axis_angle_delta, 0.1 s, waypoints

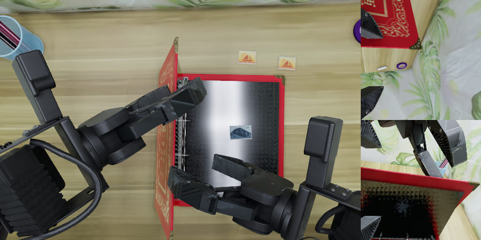R 267 -1 252, 31 77 -56, 10 -61 -79, 105. L 379 4 289, 52 -69 -50, -2 -60 80, 80. Camera 308 -8 720, 6 4 -100, 0 -100 -4

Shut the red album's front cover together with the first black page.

right position: 0.3 -0.1 -0.1; rotation: -0.76 -0.10 -0.64 0.4; gripper: 10.5
left position: 0.2 -1.8 -0.2; rotation: 0.35 -0.94 0.03 0.3; gripper: 8.0
